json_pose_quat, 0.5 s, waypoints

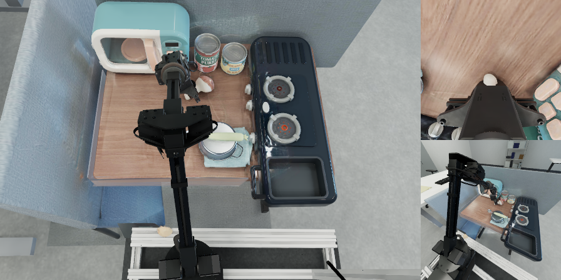R 427 5 20, 12 -22 -97, 85 52 -1, 12. Camera -3 -3 732, 38 -5 -92, -1 -100 5
{"arm": {"position": [0.427, 0.005, 0.020], "rotation": [0.104, 0.483, 0.867, -0.066], "gripper": 0.012}}

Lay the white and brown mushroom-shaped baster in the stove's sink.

{"arm": {"position": [0.427, 0.001, 0.023], "rotation": [0.102, 0.491, 0.862, -0.069], "gripper": 0.008}}
